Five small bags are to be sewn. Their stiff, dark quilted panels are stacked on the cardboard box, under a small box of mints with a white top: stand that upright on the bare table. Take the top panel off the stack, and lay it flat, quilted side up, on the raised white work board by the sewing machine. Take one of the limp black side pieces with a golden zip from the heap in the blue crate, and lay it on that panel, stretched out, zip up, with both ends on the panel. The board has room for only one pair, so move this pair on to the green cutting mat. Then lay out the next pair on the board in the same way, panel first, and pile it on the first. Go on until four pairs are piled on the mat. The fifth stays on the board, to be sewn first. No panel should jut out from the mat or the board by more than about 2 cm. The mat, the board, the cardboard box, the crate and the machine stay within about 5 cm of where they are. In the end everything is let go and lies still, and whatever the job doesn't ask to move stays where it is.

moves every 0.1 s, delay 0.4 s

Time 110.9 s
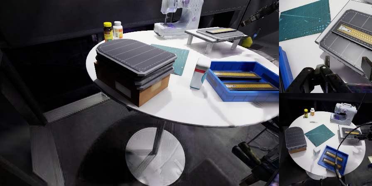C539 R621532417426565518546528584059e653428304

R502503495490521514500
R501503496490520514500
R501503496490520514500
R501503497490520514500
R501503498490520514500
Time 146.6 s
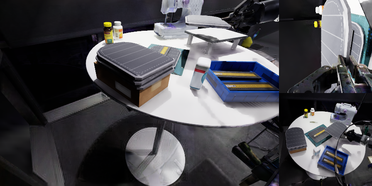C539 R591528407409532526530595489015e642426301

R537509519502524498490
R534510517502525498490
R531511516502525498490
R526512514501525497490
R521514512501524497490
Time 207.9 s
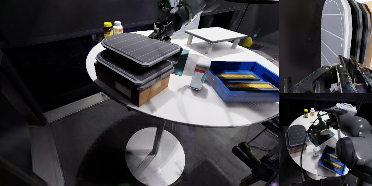C539 R513536365434533433523594524015e612458320

hold
hold
hold
hold
hold
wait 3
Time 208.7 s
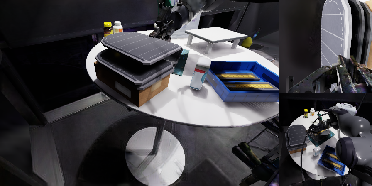C539 R513535365434532432523595523015e612457320

R510499506500504500490
R520497511500508500490
R532494517500513500490
R541491520500517500490
R543489520501519500490
R545488518502520501490
R544489515503520501490
R544491514503520501490
R545492513504520500490
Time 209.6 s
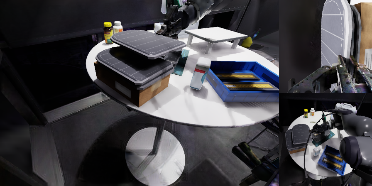C539 R521534372428532438526595519015e616454320

R545493513504521500490
R545494514504521500490
R546494514503521500490
R546495514503520500490
R546495514504520500490
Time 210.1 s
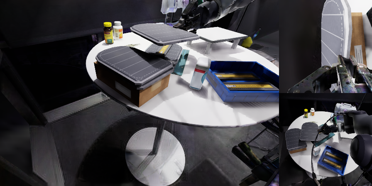C539 R537531381416531455529595512015e625444316

R546496515504520500490
R547496515504521500490
R546497515504521499490
R547498515503521499490
R547498515503521499490
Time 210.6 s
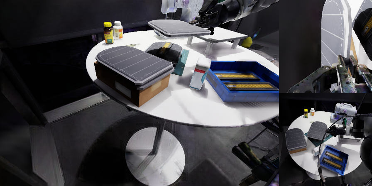C539 R553529389408531475531595505015e631436311

R545498514503520499490
R545499514504521499490
R546500514504521498490
R543501512503520498490
R544502512503521498490
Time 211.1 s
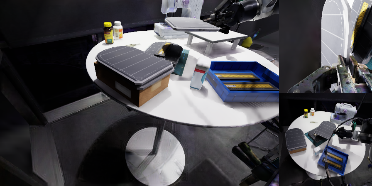C539 R568528397405531495531595498015e636431307

R545502513503522498490
R541503510503520498490
R542504510503521497490
R544505511503522497490
R537504507503519497490
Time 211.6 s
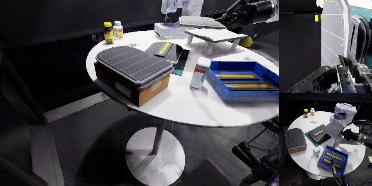C539 R584528406407531520530595490015e640428303

R539506507502520497490
R542508509502523497490
R544511510502526497490
R544513508501527496490
R540515505501528496490
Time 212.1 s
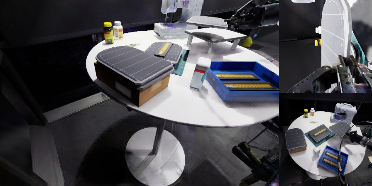C539 R598530414415531542526595483015e642426301

R536516503500528496490
R527517499500527496490
R521519495499526495490
R514521492499520495490
R509522489498514495490
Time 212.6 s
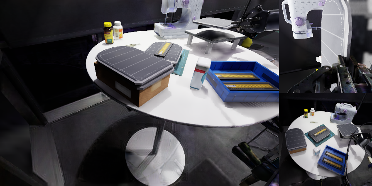C539 R612534422433530568518595477015e642426300

R508522489498509495490
R508522490498506494490
R507519491498504494490
R505518491498503494490
R504517491499502495490
